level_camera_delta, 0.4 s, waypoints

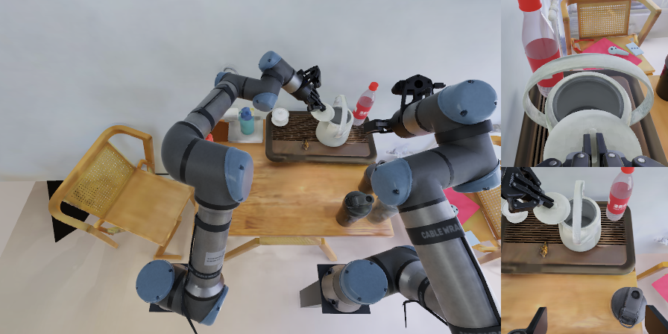R 366 614 460, 1 88 47, 100 0 -2, 88. L 268 807 725, 72 69 -7, -9 0 -100, 9. Camera 1039, -2 87 49, 100 3 0

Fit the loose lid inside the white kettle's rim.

L510501500500500501491
